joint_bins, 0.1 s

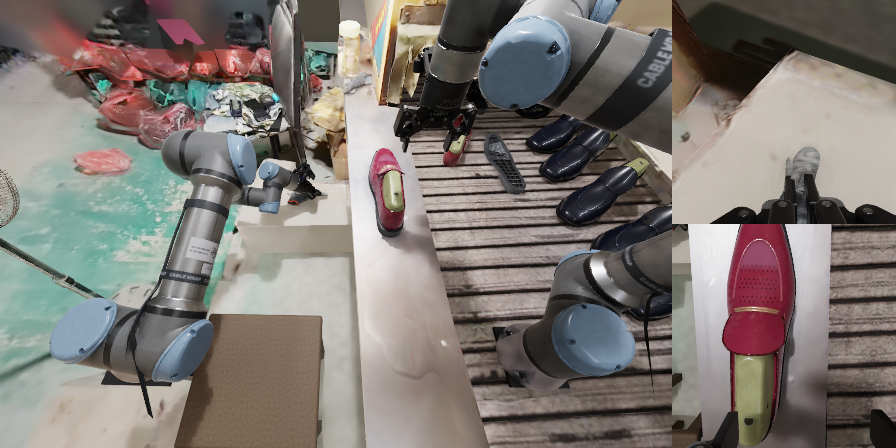R joints -34 -83 -93 -94 90 54, 358 -185 617, 0 0 -100, 4 -100 0, 88. L joints -98 -164 -82 3 60 45, 719 99 45, 32 -56 -77, -87 -49 0, 9. Camera -117 2 1024, 56 1 -83, 2 -100 0

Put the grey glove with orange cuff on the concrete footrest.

128 128 128 128 128 128 255 128 128 128 128 128 128 1
